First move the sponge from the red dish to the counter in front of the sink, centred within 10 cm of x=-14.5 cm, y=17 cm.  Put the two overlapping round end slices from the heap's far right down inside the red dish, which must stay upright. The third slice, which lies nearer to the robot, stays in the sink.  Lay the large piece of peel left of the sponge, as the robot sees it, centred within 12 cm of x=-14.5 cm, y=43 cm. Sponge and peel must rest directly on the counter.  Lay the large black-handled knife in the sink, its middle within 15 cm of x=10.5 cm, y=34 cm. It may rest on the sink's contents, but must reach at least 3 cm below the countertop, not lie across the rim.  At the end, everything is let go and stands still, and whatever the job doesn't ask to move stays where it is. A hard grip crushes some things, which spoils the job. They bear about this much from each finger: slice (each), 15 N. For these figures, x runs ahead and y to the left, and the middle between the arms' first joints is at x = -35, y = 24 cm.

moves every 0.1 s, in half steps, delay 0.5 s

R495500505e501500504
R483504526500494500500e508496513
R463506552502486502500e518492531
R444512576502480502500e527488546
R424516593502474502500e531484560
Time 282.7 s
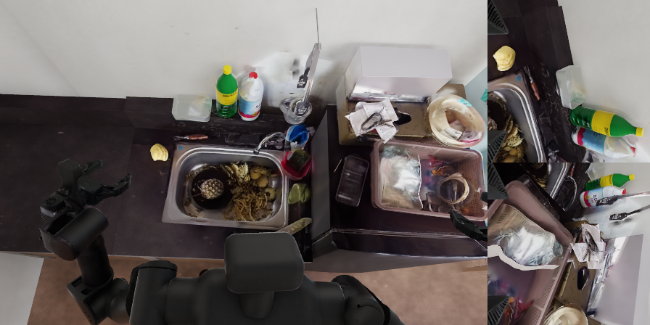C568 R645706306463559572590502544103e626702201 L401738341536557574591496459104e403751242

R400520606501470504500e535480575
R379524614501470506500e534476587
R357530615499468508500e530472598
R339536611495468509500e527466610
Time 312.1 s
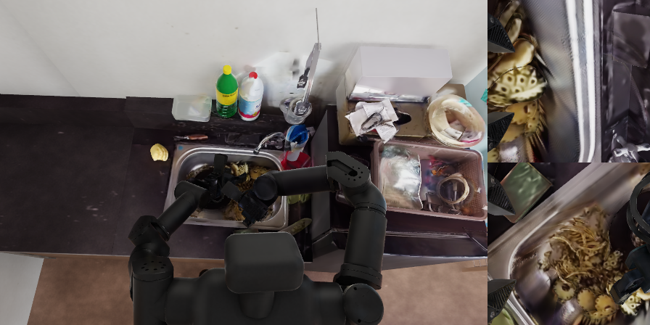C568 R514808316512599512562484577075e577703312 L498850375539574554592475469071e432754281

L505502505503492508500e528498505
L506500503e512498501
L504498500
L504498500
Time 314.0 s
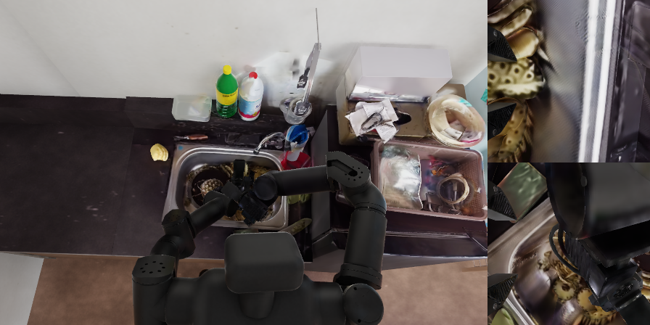C568 R514808316512599512562484577064e577703312 L503856378513575564599489492049e450754285

L496502500
L496502500
hold
hold
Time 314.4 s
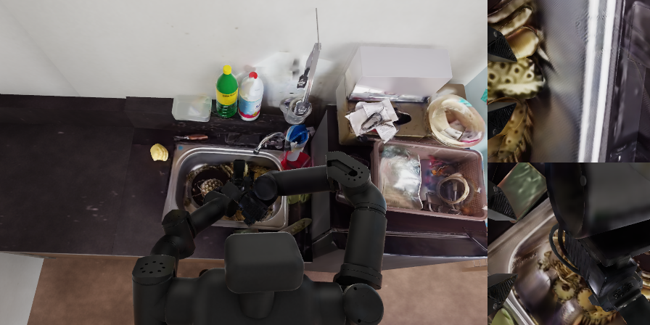C568 R514808316512599512562484577064e577703312 L503856378513575565599489492049e450754285

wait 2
L496498500e494500499
L494494497500502498490e478502497
L491484493501506494490e457504493
L491472489501508488490e435504486
L494456485502512484490e422500480
L493442479504514484490e412496477
L489430474506516487490e407490472
L492424467506518487490e409484470
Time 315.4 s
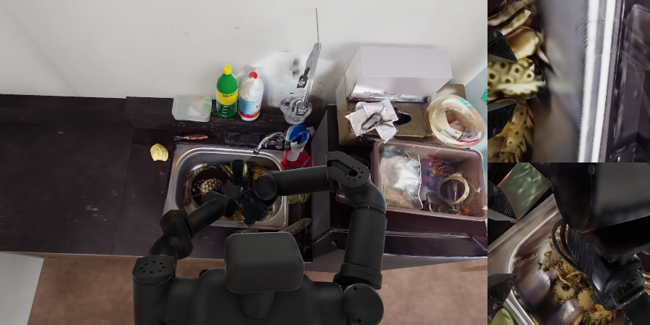C568 R514808316512599512562484577064e577703312 L501854377517575564599487490049e442755283

L492418465508518487490e413480469
L495420461507518489490e421476470
L499430460507516493490e435476474
L504442466505514495490e452480480
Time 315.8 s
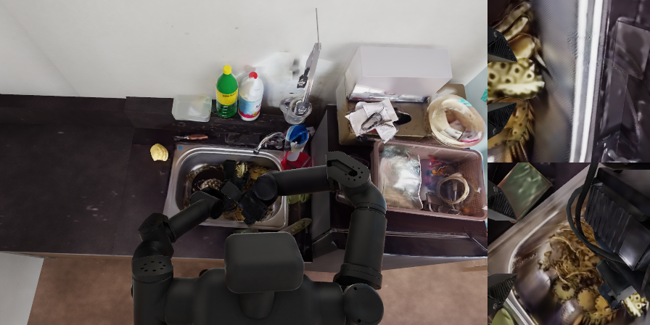C568 R514808316512599512562484577064e577703312 L498842372530571564595478479049e426753278

L507462479502510496490e473488489
L507480493e490494497
L510492497
L512494498
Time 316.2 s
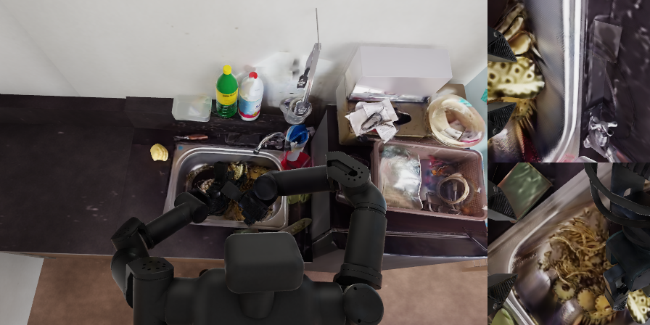C568 R514808316512599512562484577064e577703312 L496828365542566563591474467049e412750274

L512492500
L512492500
L512492500
L510494499
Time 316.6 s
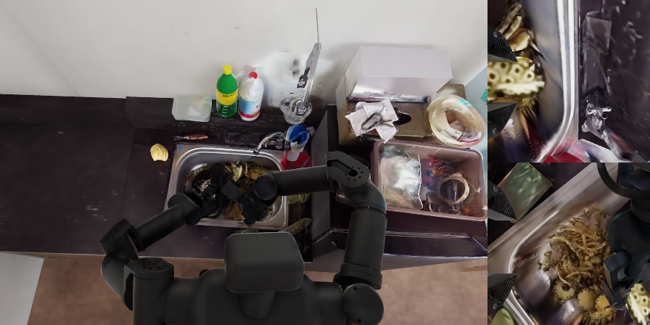C568 R514808316512599512562484577064e577703312 L496826363543565562590474465048e408748272

L508496501
L506498501
hold
hold
hold
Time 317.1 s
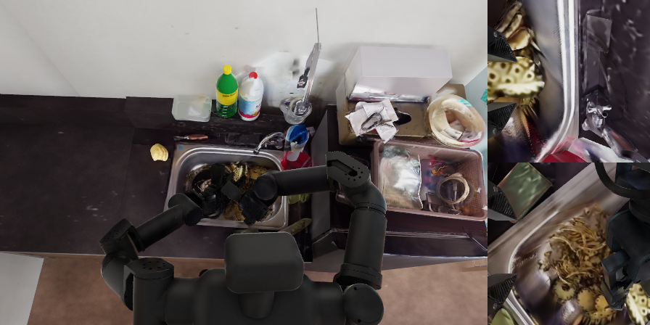C568 R514808316512599512562484577064e577703312 L496825363544565562590473465048e408748272

L495500493e493498495
L478500469496506503490e474488485
L454502436491512511490e449474471
L429500410490516517490e430456461
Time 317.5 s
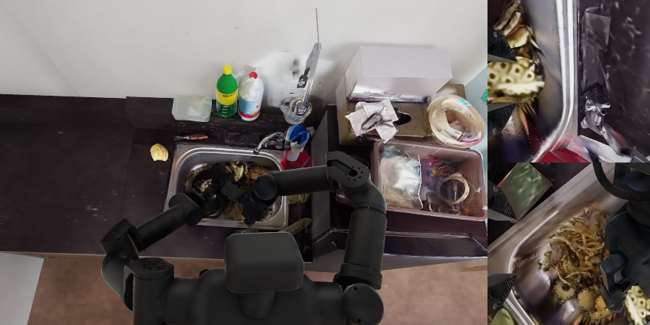C568 R514808316512599512562484577064e577703312 L497825363544565562589473464048e407747271

L417492387487522521490e419440454
L412488364485528524490e416426449
L411478354485530526490e421414452
L414474346484532528490e429408455
L422472353484532528490e442408463
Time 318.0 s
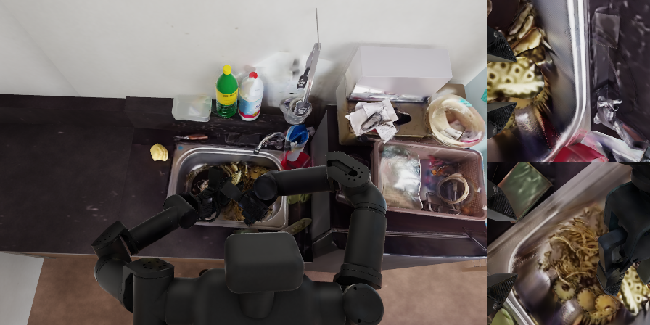C568 R514808316512599512562484577064e577703312 L489824348545572553587477456048e398740266

L432474369487530525490e457416472
L446476399490524519490e470430480
L464486435492514513490e483456490
L483494474497506506490e493482495
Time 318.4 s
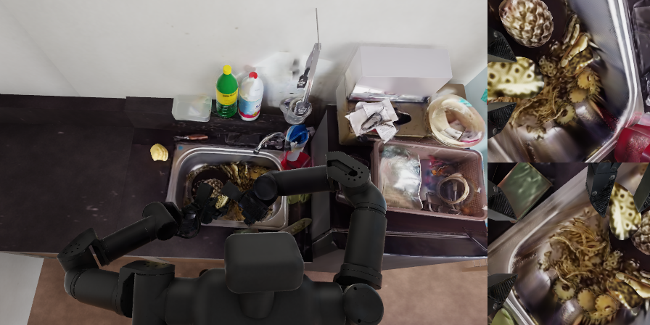C568 R514808316512599512562484577064e577703312 L473819318541585534579487440048e384726258

L493498493
L496500498
L496502498
L496502500
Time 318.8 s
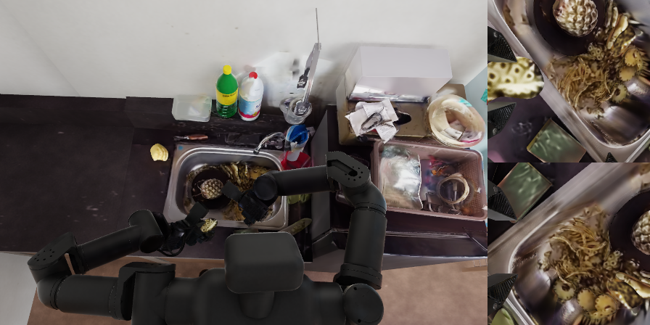C568 R514808316512599512562484577064e577703312 L464815301535591523570491430048e378715254

L496502500
hold
hold
L492528485501502510490e506522497
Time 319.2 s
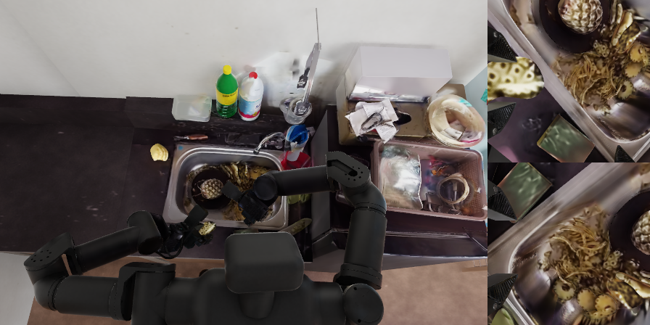C568 R514808316512599512562484577064e577703312 L463816300533591523570493429048e379717253

L481574455505508527490e522560489
L491582440503510525490e526572485
L510544453497504508490e516540488
L508512483
L504502499
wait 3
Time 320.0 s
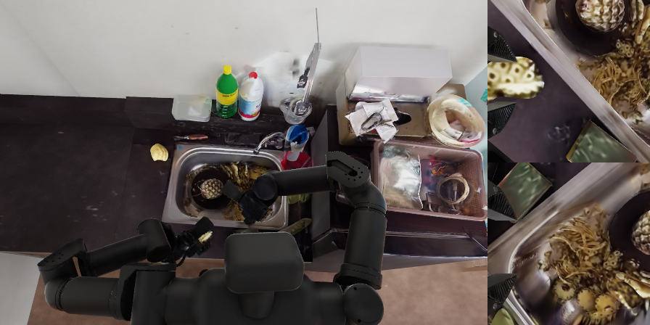C568 R514808316512599512562484577064e577703312 L460827293522595524567503426048e381723252

hold
L500500500500500500523
L500500500500500500523
L500500500500500500518
L500500500500500500507
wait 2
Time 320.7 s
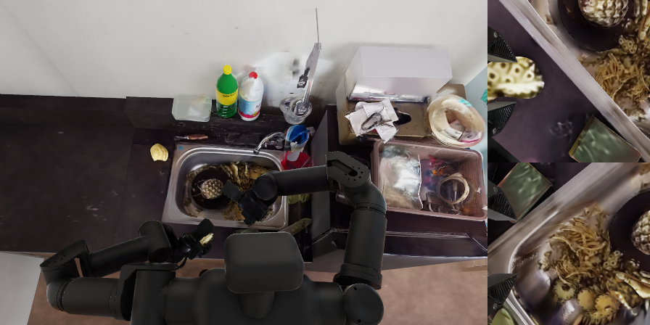C568 R514808316512599512562484577064e577703312 L461827293522595524567503426057e381723252

hold
hold
hold
hold
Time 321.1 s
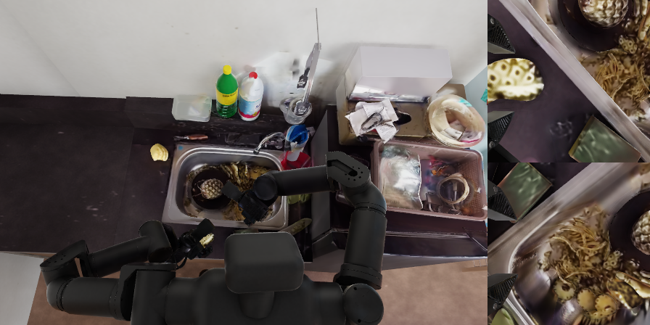C568 R514808316512599512562484577064e577703312 L461827293522595524567503426069e381721252

hold
hold
L504480499497500494500e491478507
L513436494487500478500e474430515
L512398498482498469500e464388514
L499408508491496479500e473402505
L490456513499498494500e488450499
L494490503
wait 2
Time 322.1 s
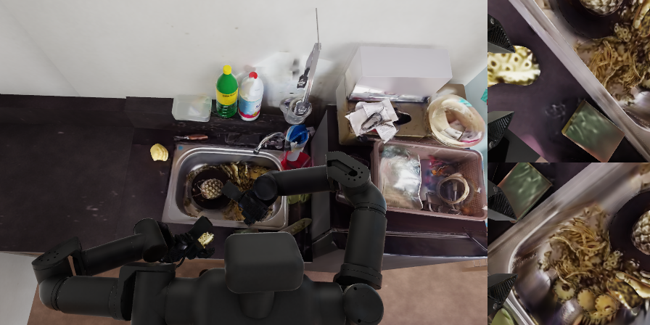C568 R514808316512599512562484577064e577703312 L465816290537592514567485428069e378715253

hold
R495504507502502500500e496504500
R480518532507510505500e492518499
R460538564515520510500e485538494
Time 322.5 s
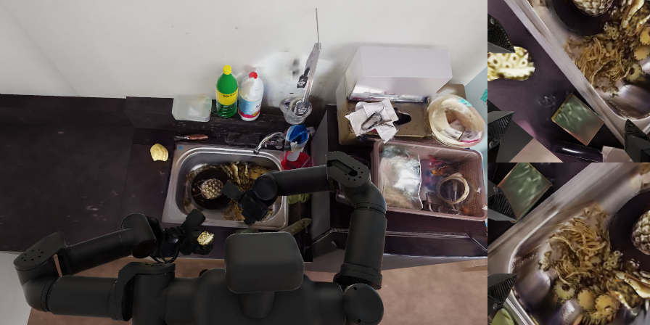C568 R514808316512599512562484577064e577704312 L464811291539591514567482428069e376706253

R449556588520528515500e477558491
R446568606524534517500e472572484
R457576616528540518500e467580478
R473582616530542516500e464586469
R495586608529542514500e461590461
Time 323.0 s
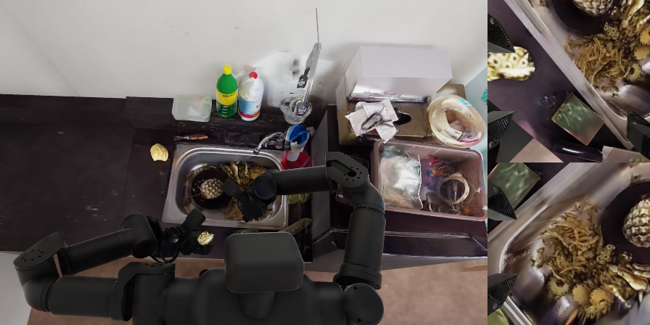C568 R510811324510598518568481571064e575708311 L464811291539591514567482428069e376706253

R515586593529542510500e459588455
R535584573528538505500e462582449
R546580548524532503500e464574447
R555572527520528500500e470562450
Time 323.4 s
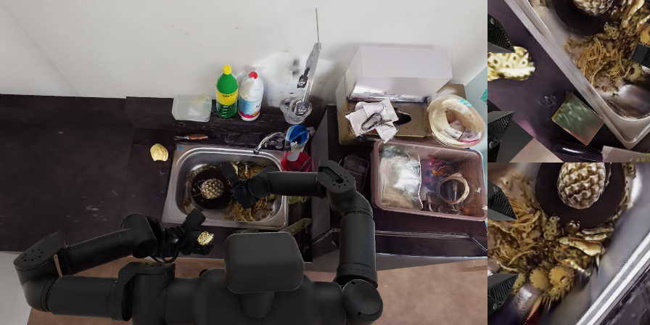C568 R502824351505592538586476545064e569721307 L464811291539591514567482428069e376706253

R551562508516520498500e475550455
R541548497512514498500e480536463
R525530493506508499500e489522476
R507514493e495510489
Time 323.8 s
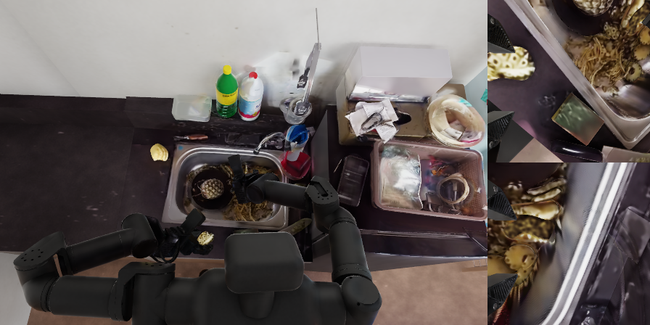C568 R510840372515580558596474511064e561738298 L464810291539591514567482428069e376706253

R499504496
R496502498
R496502498
R496502498
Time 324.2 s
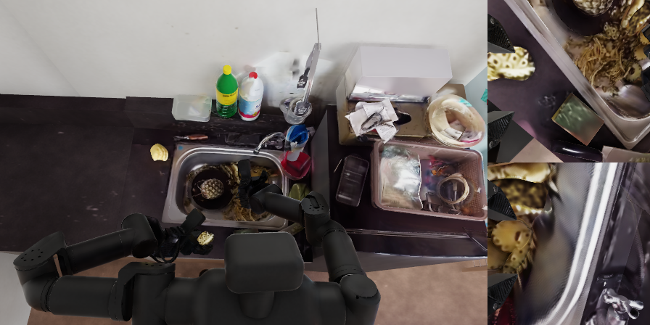C568 R518848373521575563596472501064e558744292 L464810291539591514567482428069e376705253

R496502498
hold
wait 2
R498504502500500504500e498500498
R495516505499500510500e500504496
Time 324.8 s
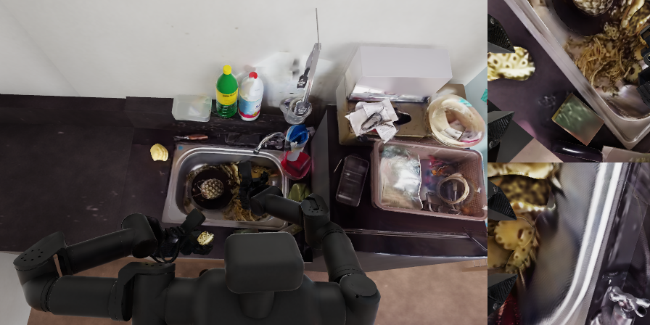C568 R517848372521575563596472501064e558745291 L464810291539591514567482428069e376705253

R497530512500498518500e501510490
R498538514503496525500e504514484
R502540514504494529500e506516483
R508538513504492529500e506516481
R513532510505492525500e504516480
R513522508505492521500e502514482
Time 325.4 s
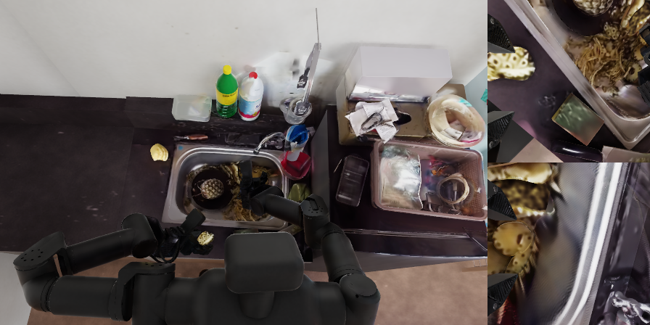C568 R515851374514577563598480502064e557746290 L464810291539591514567482428069e376705253

R512514503506494515500e502510486
R514510502503498508500e501506492
R508508497e500504496
R504502499
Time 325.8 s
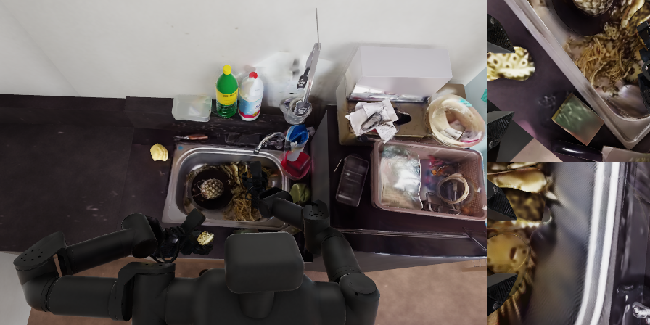C568 R514858378490574566599504510064e558749286 L464810291539591514567482428069e376705253

hold
hold
hold
hold
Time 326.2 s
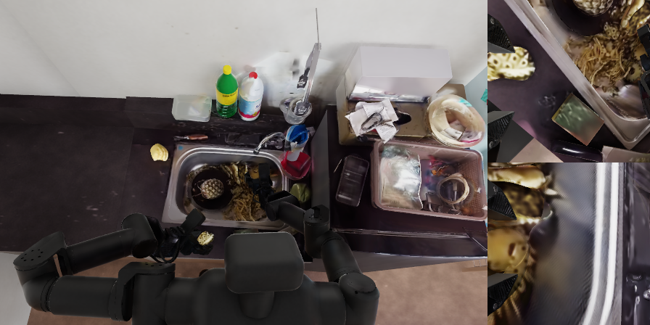C568 R515859378485572568599510512064e558751285 L464810291539591514567482428069e376705253

hold
hold
hold
R500500500500500500495
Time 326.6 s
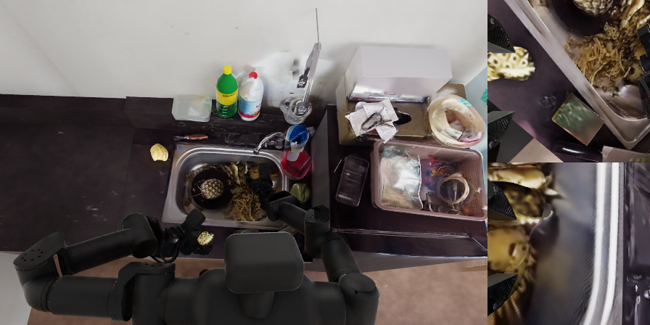C568 R515860378485572568599510512064e558751285 L464810291539591514567482428069e376705253

R500500500500500500495
R500500500500500500494
R500500500500500500494
R500500500500500500494
R500500500500500500494
R498500500500500500494
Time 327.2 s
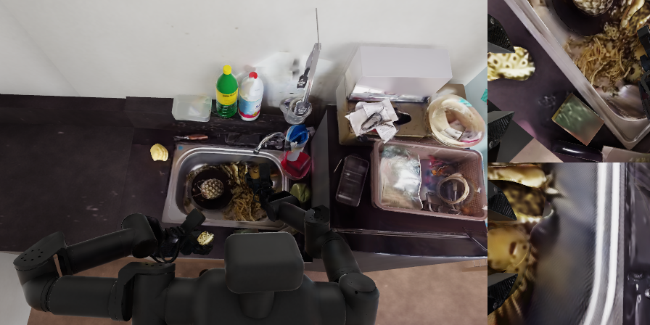C568 R515860378485572568599510512060e559751285 L464810291539591514567482428069e376705253

R498500500500500500494
R498500500500500500494
R498500500500500500494
R498500500500500500495
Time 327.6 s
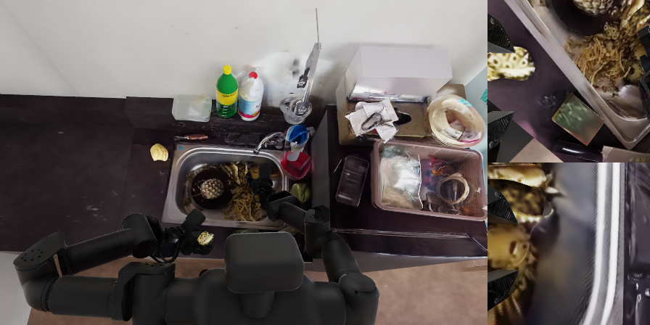C568 R516860378485572568599510512053e559751285 L464810291539591514567482428069e376705253

R498500500500500500495
R500500500500500500507
hold
hold
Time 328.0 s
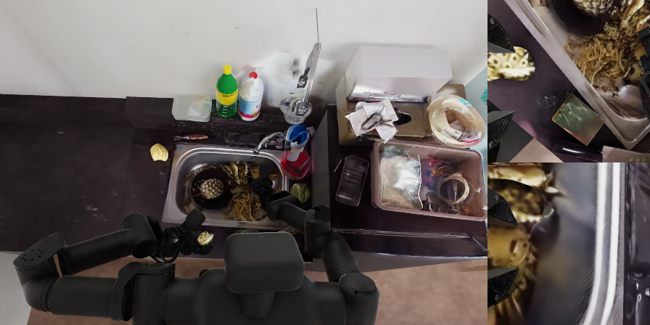C568 R516860378485572568599509512050e559751285 L464810291539591514567482428069e376705253

hold
R498500500e500500502
R498498500497500494500e499494506
R494494497494500485500e500488516
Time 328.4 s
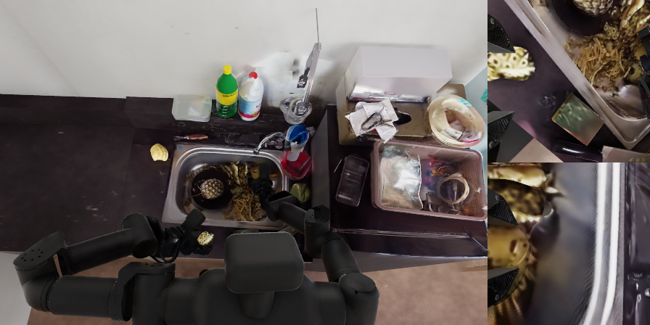C568 R516860378485572568599509512050e558751285 L464810291539591514567482428069e376705253

R495488493491500479500e501482522
R495482489490498470500e501476528
R501470488492498467500e500472532
R509458489493494461500e502468534
R518450484494492455500e501464536
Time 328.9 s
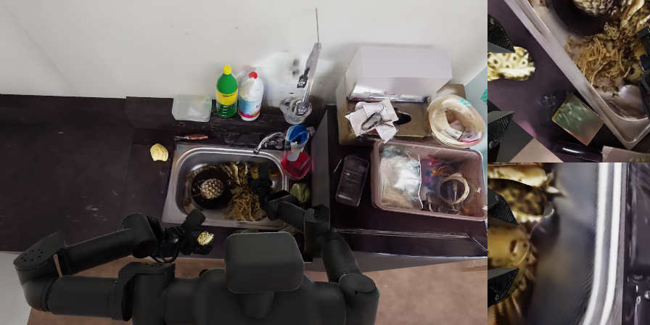C568 R516859377490574566599505510050e558749286 L464810291539591514567482428069e376705253

R530440488498492451500e500462536
R532432488502488452500e500462532
R533428490504486454500e502464531
R535428494503486456500e501468526
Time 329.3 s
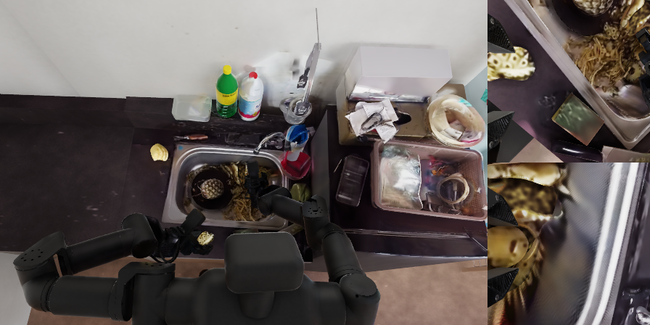C568 R518854372513580559596476513050e558744293 L464810291539591514567482428069e376705253

R532434500505490462500e500472520
R524448503505492472500e498478516
R514468502504494482500e499486510
R506486503501498492500e500494504
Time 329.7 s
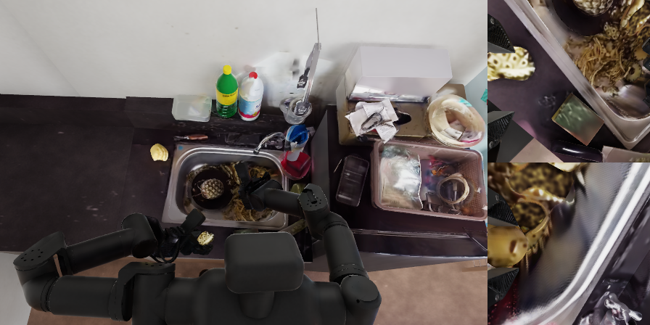C568 R524843369533573560583447518050e558738298 L464810291539591514567482428069e376705253

hold
hold
hold
hold
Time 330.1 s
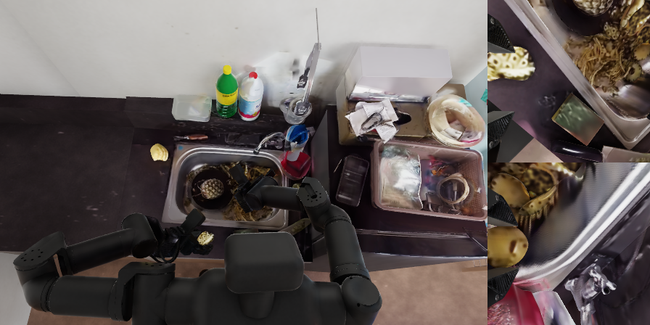C568 R530832368544562565568430521050e559734301 L464810291539591514567482428069e376705253

R498496504500498502500e503494504
R484488512497496508500e506478515
R475474523494492513500e509456527
R471458535494488515500e511432538
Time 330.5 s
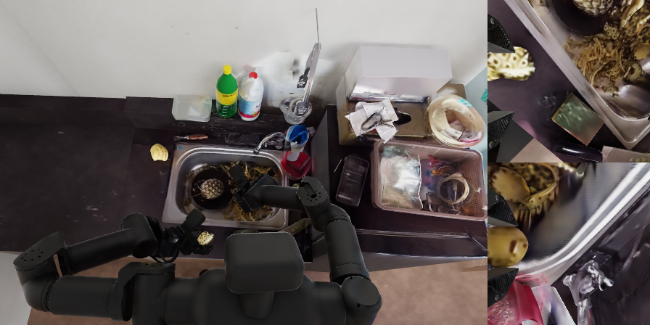C568 R530832368544562565568430521050e559732302 L464810291539591514567482428069e376705253

R475446537492488515500e513410544
R488436533490488515500e515392544
R508426529488490515500e519376539
R535422523488496513500e522364531
R560416520489504511500e522358519
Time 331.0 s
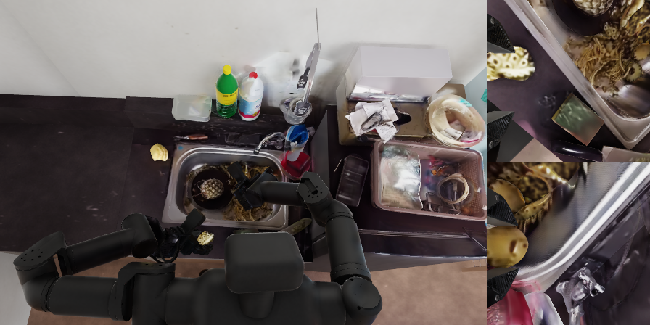C568 R523828371533571562574440530050e560722307 L464810291539591514567482428069e376705253

R579412514489510509500e522358505
R593408514491516509500e521362493
R596410510495520509500e519372480
R594412510499522508500e517388474
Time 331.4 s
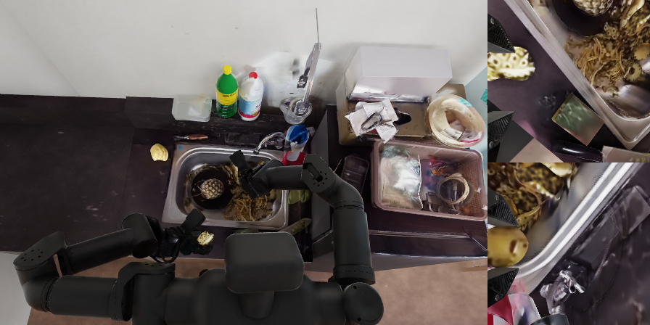C568 R523818373521580555579452539050e563702313 L464810291539591514567482428069e376705253

R580424506501522508500e514408471
R562440506503518508500e511430475
R540462503501510504500e506458483
R520482502e503482492
